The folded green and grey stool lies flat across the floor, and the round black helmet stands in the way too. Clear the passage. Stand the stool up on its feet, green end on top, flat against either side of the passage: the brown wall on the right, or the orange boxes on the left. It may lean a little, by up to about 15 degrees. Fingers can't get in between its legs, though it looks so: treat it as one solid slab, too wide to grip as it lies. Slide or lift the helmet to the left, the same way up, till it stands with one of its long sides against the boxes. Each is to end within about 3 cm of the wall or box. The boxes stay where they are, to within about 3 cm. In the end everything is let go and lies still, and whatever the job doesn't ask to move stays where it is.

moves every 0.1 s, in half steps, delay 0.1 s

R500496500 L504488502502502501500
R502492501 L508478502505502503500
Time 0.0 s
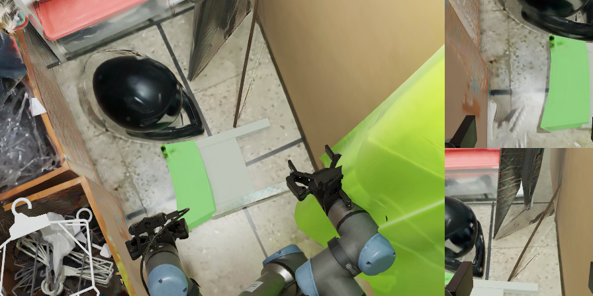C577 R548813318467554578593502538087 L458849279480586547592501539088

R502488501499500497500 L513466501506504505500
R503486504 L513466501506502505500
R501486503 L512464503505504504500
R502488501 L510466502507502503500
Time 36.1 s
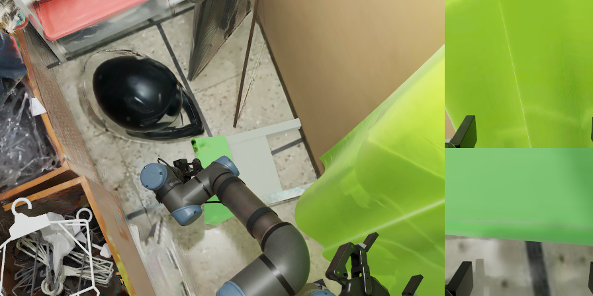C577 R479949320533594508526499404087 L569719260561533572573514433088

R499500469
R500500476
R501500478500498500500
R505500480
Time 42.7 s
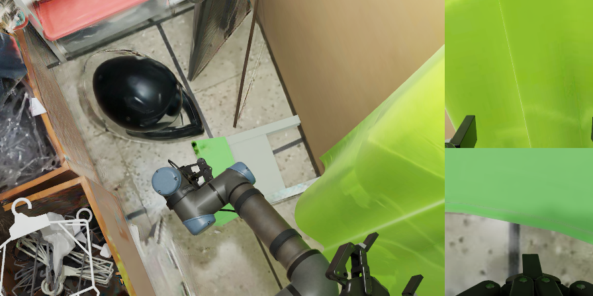C577 R480928315520598510543500410000 L569719260561533572573514433088

R495484531497494505500
R497488530497496505500
R503492532497496505500
R504494533500496504500
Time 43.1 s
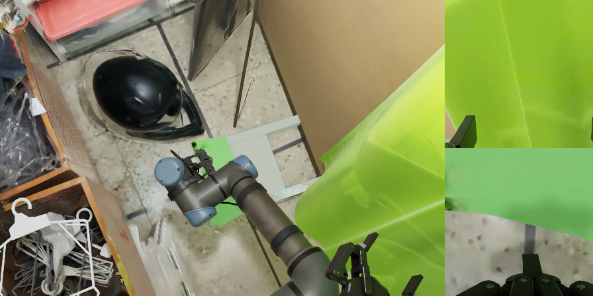C577 R479926321516598509546501411000 L569719260561533572573514433088

R505494536500496504500
R505494536500496504500
R505494536498496504500
R505494536498494504500
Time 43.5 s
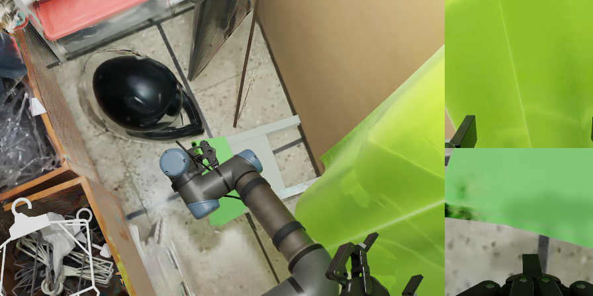C577 R480924326513599509549502413000 L569719260561533572573514433088

R506496534498496504500
R509498533500496504500
R508498535500496504500
R510496536500496504500
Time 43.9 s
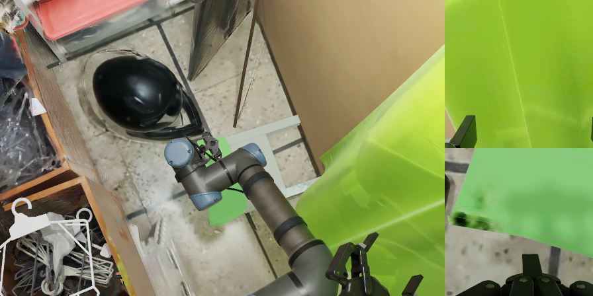C577 R481924332511599509551502414000 L569719260561533572573514433088

R510496536498496504500
R511496534498496504500
R508498535498496504500
R507498523
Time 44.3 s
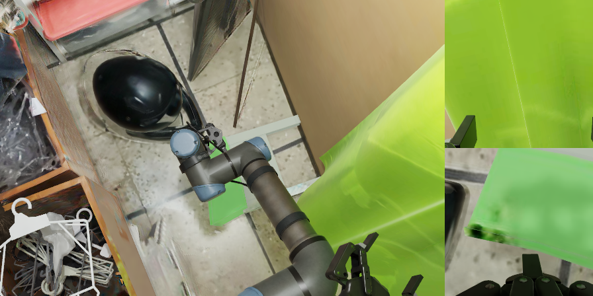C577 R483923338508599508553503415000 L569719260561533572573514433088

R506498525500498504500
R508498526500496504500
R508498535500496504500
R508500535498496504500
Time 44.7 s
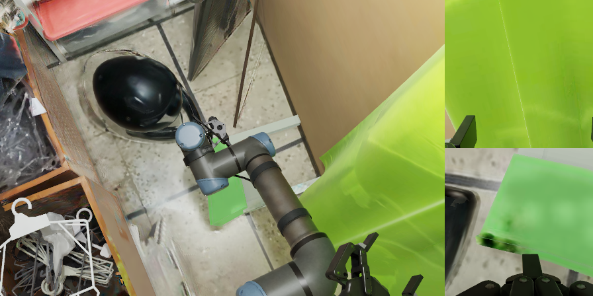C577 R484923342505600508555504416000 L569719260561533572573514433088

R508498535498496504500
R510498536500496504500
R511498534500496504500
R508500535
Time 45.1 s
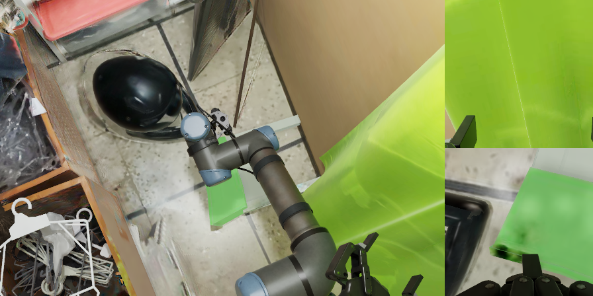C577 R485923348503600508557505418000 L569719260561533572573514433088

R505502536498496504500
R505504536500496504500
R507502536500494504500
R505502536500496504500
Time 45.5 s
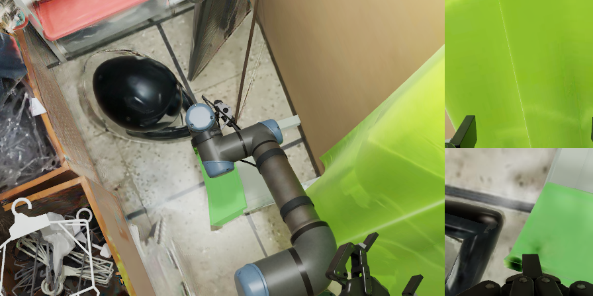C577 R487923354500600508559506419000 L569719260561533572573514433088

R505502536498496504500
R506504534498496504500
R506504534501494503500
R504506533
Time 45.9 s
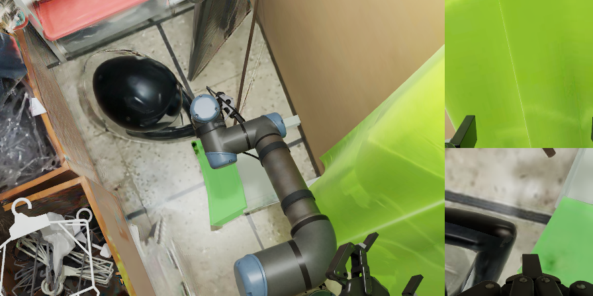C577 R488923360498600507561507421000 L569719260561533572573514433088

R504508533500496504500
R504510535
R505510536500496504500
R504510533501496503500
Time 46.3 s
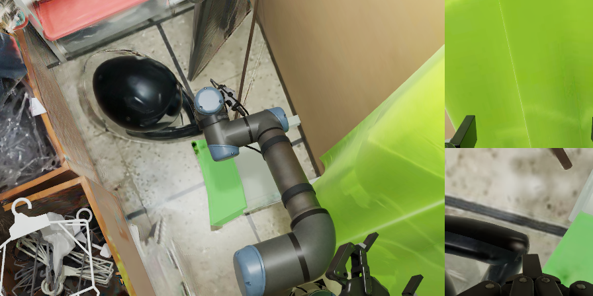C577 R488925365496600507563508422000 L569719260561533572573514433088

R505508531500496504500
R502506523
R503506521499498502500
R502508519499496502500
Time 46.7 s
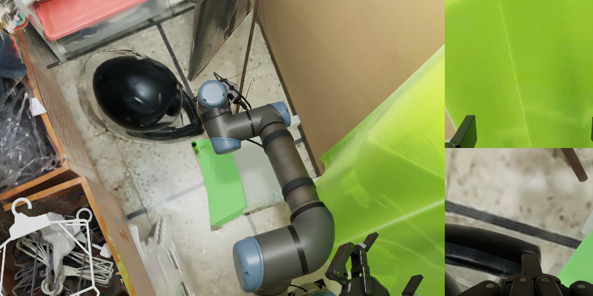C577 R489926370494600507564509424000 L569719260561533572573514433088

R503508521
R502508519
R502506519501498503500
R503508517
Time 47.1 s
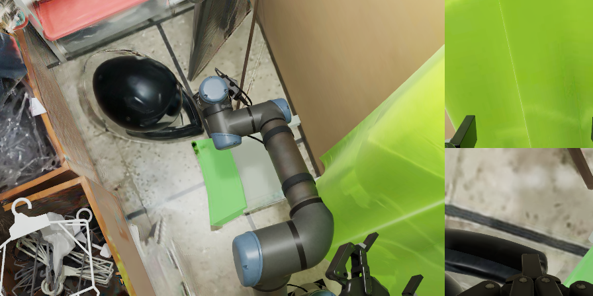C577 R489927373493600507565510425000 L569719260561533572573514433088

R501506516
R502506514
R503504512
R503504512499498502500
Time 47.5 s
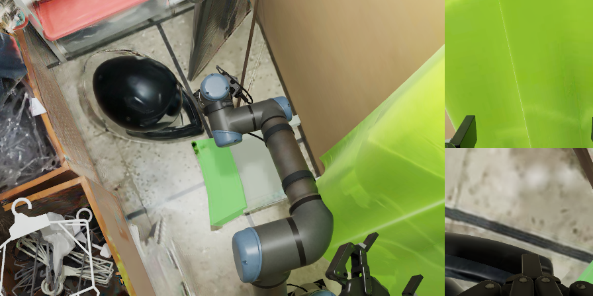C577 R489928375492599507566511425000 L569719260561533572573514433088

R502504510
R502504510
R501504507
R502502510
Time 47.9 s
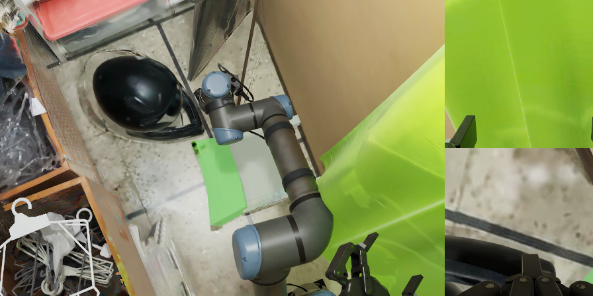C577 R489929377491599506566511426000 L569719260561533572573514433088

R500502509
R503502508
R501504507502498501500
R501504507
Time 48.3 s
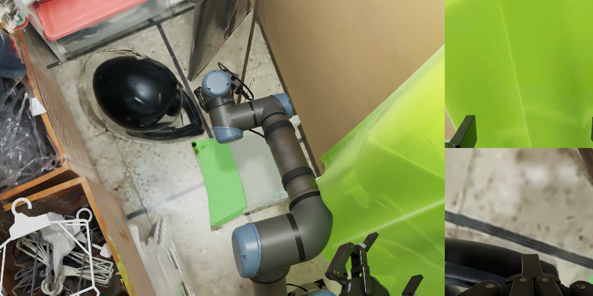C577 R489929378491599506566511426000 L569719260561533572573514433088

R501504507
R502504505
R503502508
R503502508
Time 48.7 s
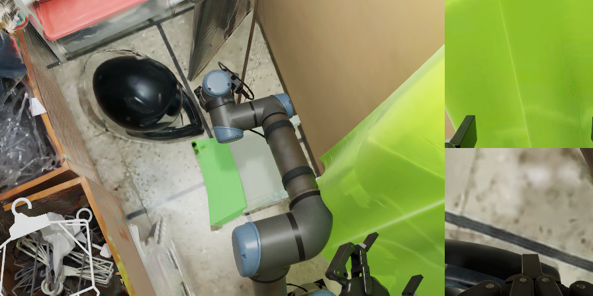C577 R489930379491599507567512427000 L569719260561533572573514433088

R503502508499500502500
R501502507
R500502504
hold
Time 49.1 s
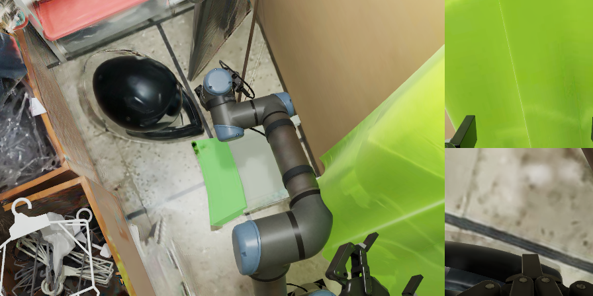C577 R490930380490599507567512427000 L569719260561533572573514433088

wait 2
R501514503
R498524504
R497534505
R496534505
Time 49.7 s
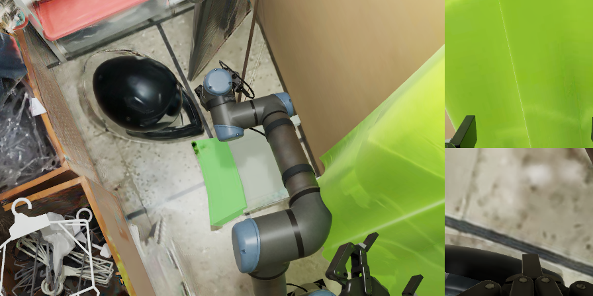C577 R489932380490599507567512427000 L569719260561533572573514433088

R496536505
R496534503
R496534500
R496532498
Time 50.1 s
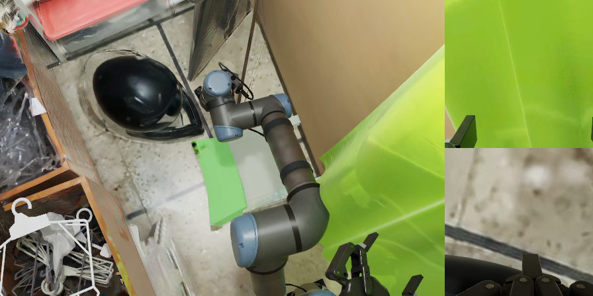C577 R489938381490599507567512427000 L569719260561533572573514433088

R496534498
R496534498
R496536498
R495534496
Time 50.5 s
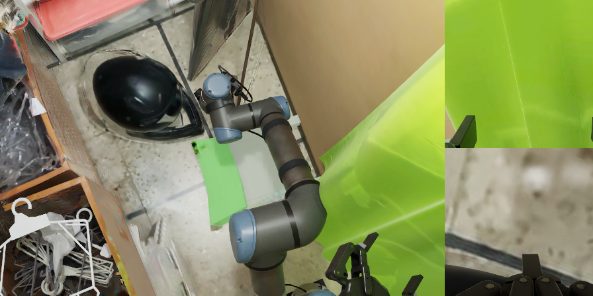C577 R489944381490599507567512427000 L569719260561533572573514433088

R485522495503490504500
R475510493506482505500
R472500494506478505500
R471500491506480505500
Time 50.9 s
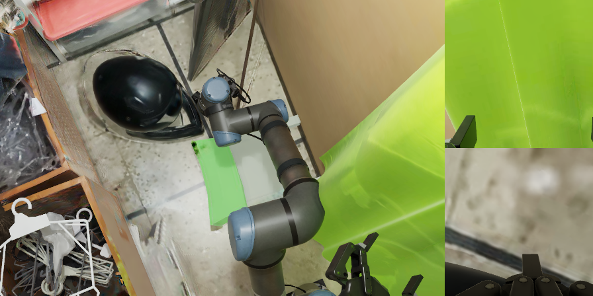C577 R486948381487599508571515431000 L569719260561533572573514433088

R468496492508478506500
R470498493508480506500
R469496495510476507500
R468496494512474508500
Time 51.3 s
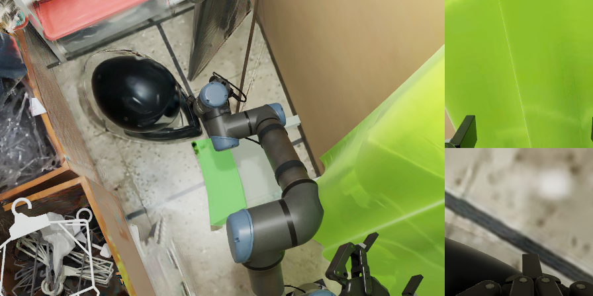C577 R481948379483598511579520442000 L569719260561533572573514433088

R470498493511474505500
R470496493514472504500
R470496493516466503500
R465498490520458505500
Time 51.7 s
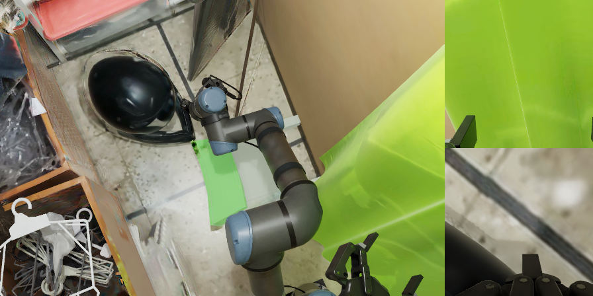C577 R476948379477596515586527457000 L569719260561533572573514433088

R464496492521458503500
R464496492522460504500
R466496493523460502500
R468498492522460501500
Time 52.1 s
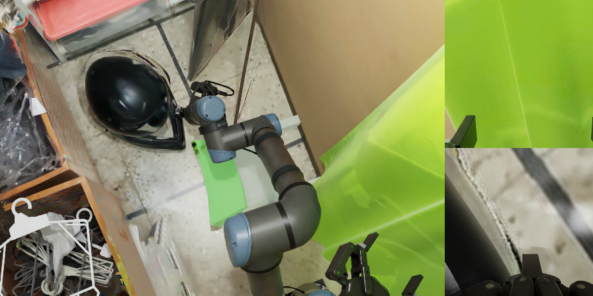C577 R470948377471593521593533484000 L569719260561533572573514433088

R467498491522460499500
R467500491523462498500
R468502489524462496500
R467502491524462496500
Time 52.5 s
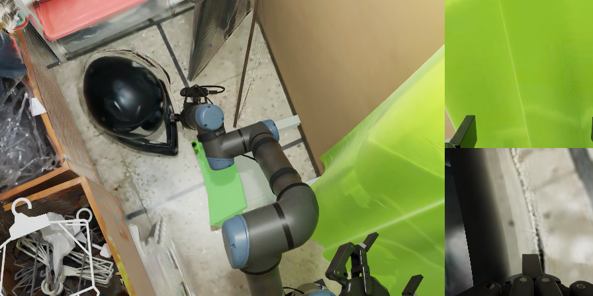C577 R465947376466590526594532512000 L569719260561533572573514433088

R467502491524462496500
R467502491524464496500
R471500491522468495500
R477502492516476494500
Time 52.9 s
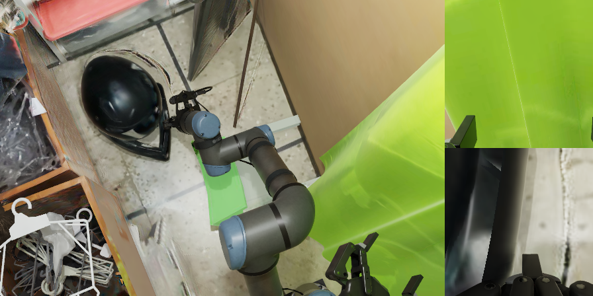C577 R459947375461587531589526538000 L569719260561533572573514433088

R479502492515480496500
R480502495513480495500
R478500494515480496500
R483500494511484496500
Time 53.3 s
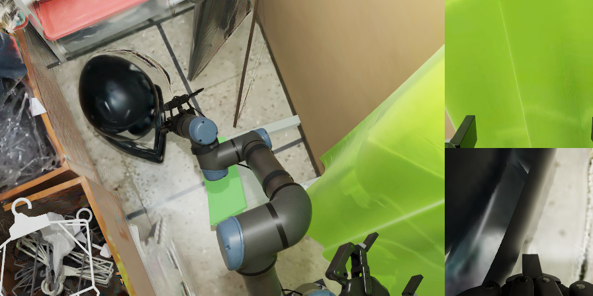C577 R456947374459585534584519552000 L569719260561533572573514433088

R483500494512486499500
R486502496510486498500
R483502494511486496500
R486502496509488495500
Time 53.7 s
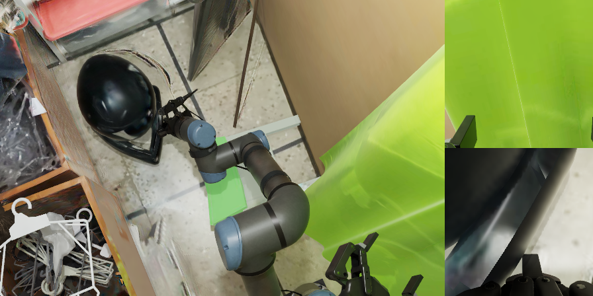C577 R453947374457583537579514560000 L569719260561533572573514433088

R486500496508490497500
R488500497507490499500
R491500496507492499500
R491502496505494498500
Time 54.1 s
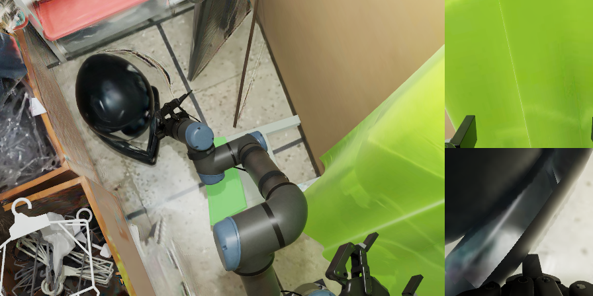C577 R451947373457582538575509566000 L569719260561533572573514433088

R493502497505494498500
R491502496505494498500
R492500498505494498500
R491502496
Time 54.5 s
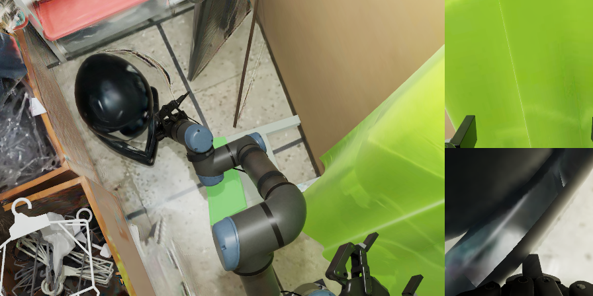C577 R450947373456581539573506569000 L569719260561533572573514433088

R493502497503496499500
R492500498504494500500
R492500498505494498500
R493500497504494500500
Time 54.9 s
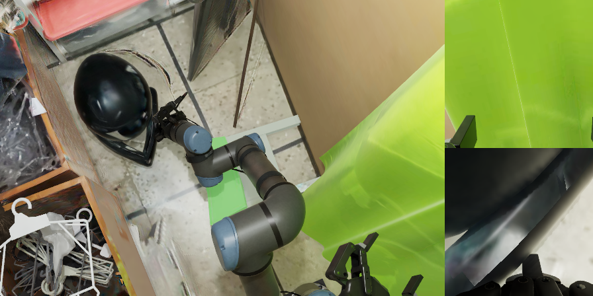C577 R449947373455580540571504571000 L569719260561533572573514433088

R493502497504496497500
R493500497504494500500
R494502499504496497500
R493500497504494500500
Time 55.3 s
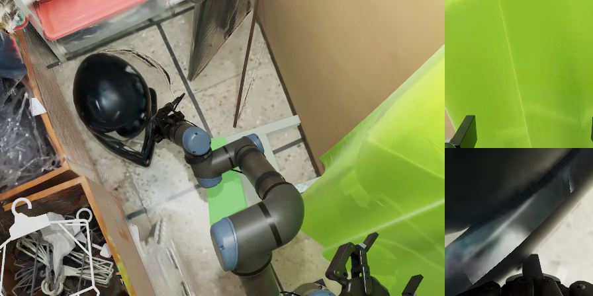C577 R448947373455579541569502573000 L569719260561533572573514433088

R495502497
R496500498
hold
hold
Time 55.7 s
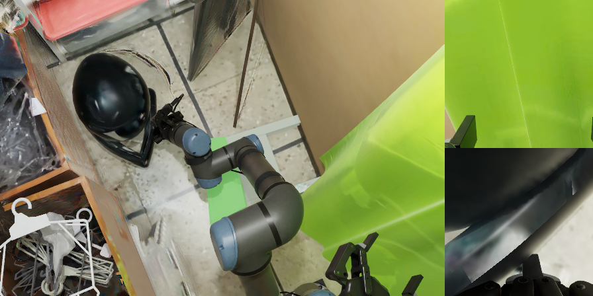C577 R447947372454579541567500574000 L569719260561533572573514433088

hold
R500500487
R500500476
R503500466
R506494468
R506496468500498500500
R504496478
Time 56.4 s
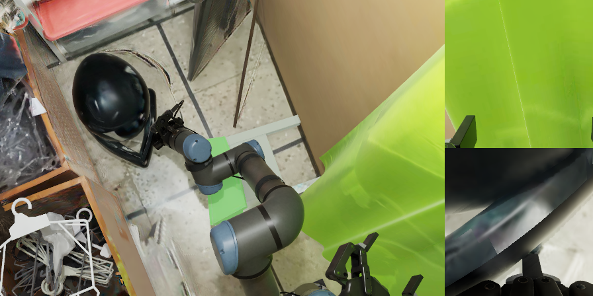C577 R448948367454579541567501574000 L569719260561533572573514433088

R499496478
R497496474502496501500
R496496467
R496496467503494499500
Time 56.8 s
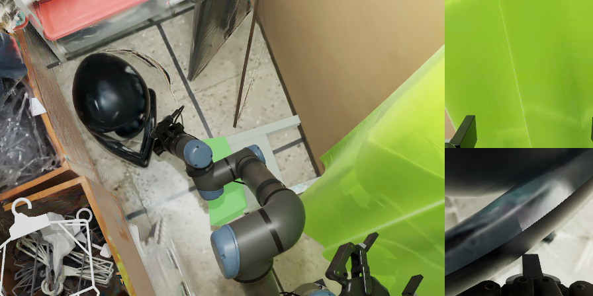C577 R448948362453579540566501576000 L569719260561533572573514433088

R497494470
R494496471500496500500
R489496473500496500500
R486496469
